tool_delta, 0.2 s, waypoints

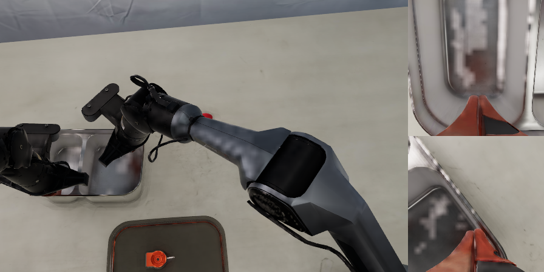R -163 682 379, -32 92 24, 59 0 80, 0. L -289 678 270, 0 99 11, 100 0 -2, 0. Camera 729, 0 87 50, 100 0 0

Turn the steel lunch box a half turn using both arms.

R503505499500501501500 L492498502501497501500
